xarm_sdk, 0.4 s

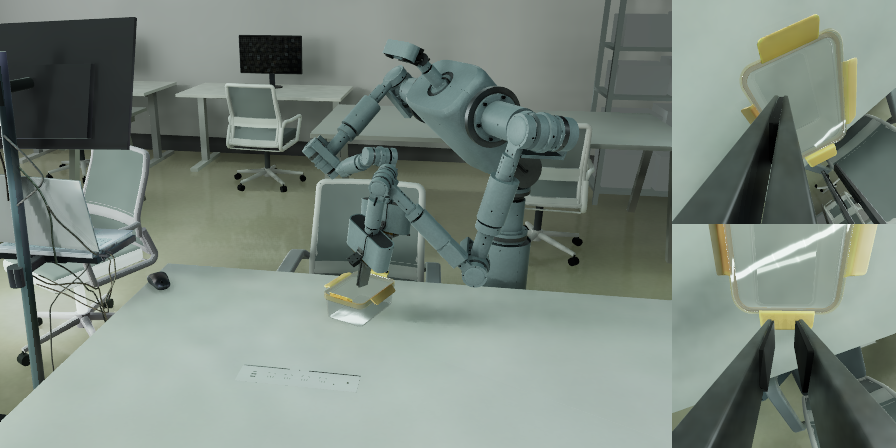R 265 51 119, 11 8 -99, 60 -80 0, 19. L 379 181 122, 1 -29 -96, 24 -93 28, 0. Camera 999 1677 879, -32 -88 -34, -94 34 0
right.set_servo_cartesian([265.0, 51.4, 119.4, -179.9, -8.0, 36.7])
right.set_gripper_position(183)
left.set_servo_cartesian([379.2, 181.4, 121.9, 163.5, 3.3, 13.2])
left.set_gripper_position(0)

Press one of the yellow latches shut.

right.set_servo_cartesian([264.6, 50.5, 118.4, -179.9, -8.0, 36.8])
right.set_gripper_position(0)
left.set_servo_cartesian([377.5, 181.8, 118.4, 163.8, 3.3, 12.9])
